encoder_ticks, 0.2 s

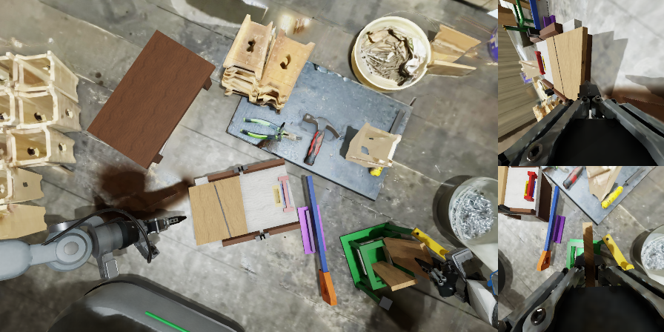R joints 32 18 -98 73 52 -21 -49, 447 -482 262, 13 26 -96, 74 -67 -9, 12. L joints 57 -28 39 -108 55 7 7, 284 104 137, 44 -57 -70, -43 55 -71, 0. Camera 423 -39 1003, 8 4 -100, 41 -91 0
2408,2254,929,2875,2637,1806,1487,12,2692,1733,2497,822,2677,2127,2127,0

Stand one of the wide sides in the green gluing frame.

2392,2266,931,2810,2672,1778,1489,0,2692,1733,2497,822,2677,2127,2127,0
